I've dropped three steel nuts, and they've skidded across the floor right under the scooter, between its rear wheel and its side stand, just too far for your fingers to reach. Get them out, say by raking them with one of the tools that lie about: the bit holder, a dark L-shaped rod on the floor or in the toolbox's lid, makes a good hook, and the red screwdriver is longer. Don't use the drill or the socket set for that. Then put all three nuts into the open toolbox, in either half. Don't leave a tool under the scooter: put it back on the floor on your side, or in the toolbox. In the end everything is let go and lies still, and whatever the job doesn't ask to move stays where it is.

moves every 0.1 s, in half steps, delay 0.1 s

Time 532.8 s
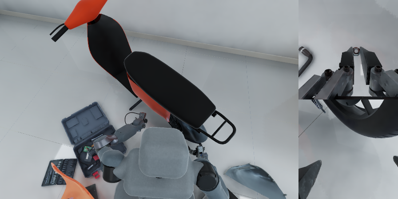C559 R603855347487559580598498518102e610752218 L489867414512584552597500477011e421765315

L453494447500492500490
L457492442500492500490
L459492440498494500490
L457490444498494500490
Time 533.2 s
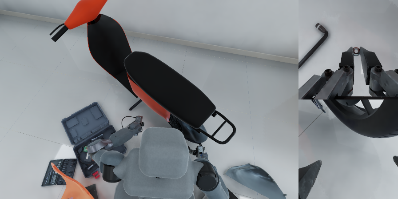C559 R603855347487559580598498518102e610752218 L480865404509585553598500482011e412764307

L455490446498494500490
L457492444498494500490
L457492444498494500490
L457492442498494500490
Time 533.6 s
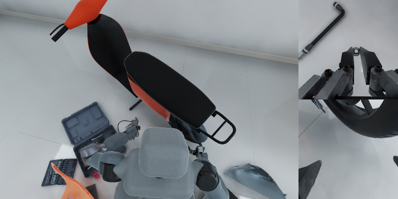C559 R603855347487559580598498518102e610752218 L470864394507585552599500487011e404760299

L455492442498494500490
L455492442498494500490
L455492444498494500490
L457492444498494500490
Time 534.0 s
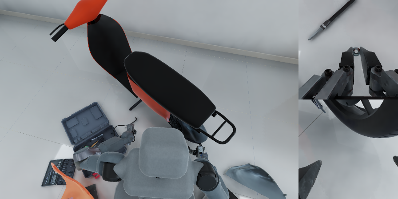C559 R603855347487559580598498518102e610752218 L461862383504586551600500492011e396755292

L455492442498492500490e469472456
L455492442498492500490e471472456
L455492442498494500490
L453492445498494500490
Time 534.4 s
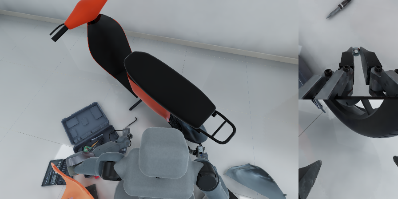C559 R603855347487559580598498518102e610752218 L452861372502586551600500497011e390749284

L453492445498494500490
L453494445
L453496447498496500490
L447498449e477456475
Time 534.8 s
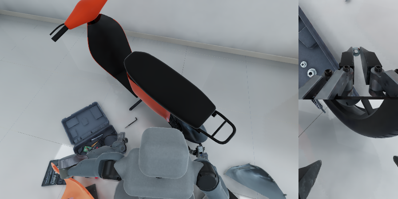C559 R603855347487559580598498518102e610752218 L442859362500587550600500501011e384740279

L447498453
L441502453
L441504453
L456528464
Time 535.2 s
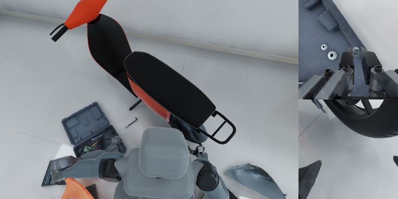C559 R603855347487559580598498518102e610752218 L432859353499587550600499502011e380732276

L469546476
L481542483
L489534491
L496532496
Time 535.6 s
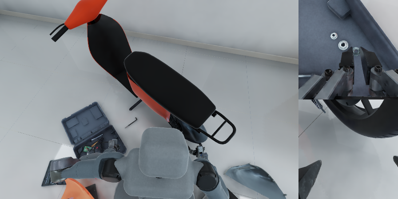C559 R603855347487559580598498518102e610752218 L427865349499587550600500502011e380732275

L498530498
L496524500
L498518500
L498516500e507516490
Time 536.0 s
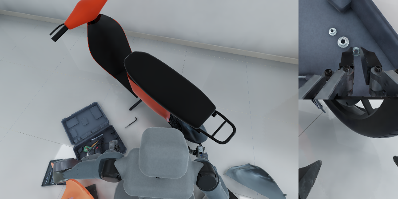C559 R603855347487559580598498518102e610752218 L426870348499587549600500502011e381735274

L498514500e507516490
L496516498
L498518498
L498512498
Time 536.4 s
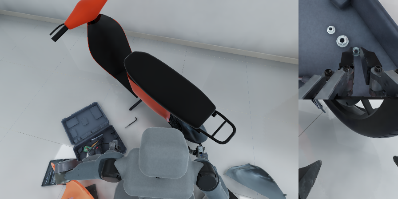C559 R603855347487559580598498518102e610752218 L426873349499587550600500502011e383738273

L498504500500500500520
L498502500500500500520
L500502500500500500517
L500502500500500500505
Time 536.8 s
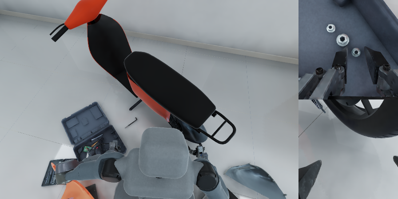C559 R603855347487559580598498518102e610752218 L426874348499587549600500503026e383739272

hold
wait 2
L500484500
L500466500
L498444500
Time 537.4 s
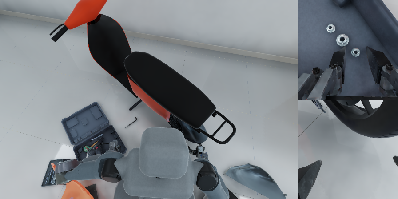C559 R603855347487559580598498518102e610752218 L426873348499587549600500503029e382737273

L500432500
L498428500504500500531
L494428500504500500531
L490432497504502500522
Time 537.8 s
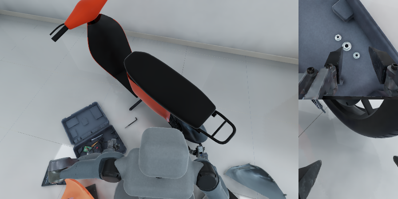C559 R603855347487559580598498518102e610752218 L425860349499586551600500503045e378727274

L486430501506502502506
L488442497
L492452496504500500500
L496474498
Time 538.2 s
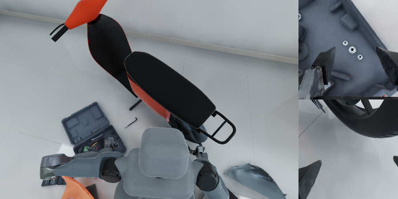C559 R603855347487559580598498518102e610752218 L422849349498585553600500503059e374715277

L500494496
hold
hold
hold
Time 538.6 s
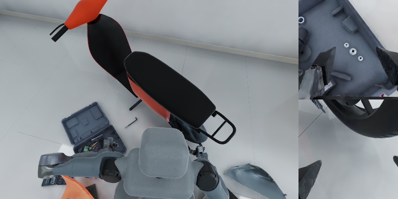C559 R603855347487559580598498518102e610752218 L422846349498584555600500503059e374712278

hold
hold
hold
hold
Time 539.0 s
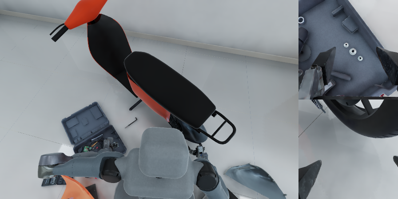C559 R603855347487559580598498518102e610752218 L422846349498584554600500503059e374712278

hold
hold
hold
hold
